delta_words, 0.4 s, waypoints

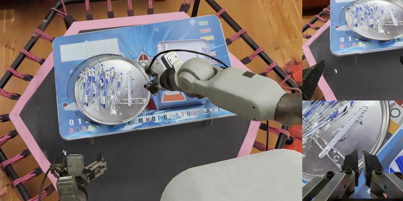R -14 1210 605, -42 85 31, 72 10 69, 10. L -202 1133 354, -6 61 79, 100 0 7, 100. Camera 1262, 0 91 42, 100 0 0

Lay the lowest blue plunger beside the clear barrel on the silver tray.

R right 49 down 6 away 17 tipnear 1 ccw 26 tipright 9 close 1
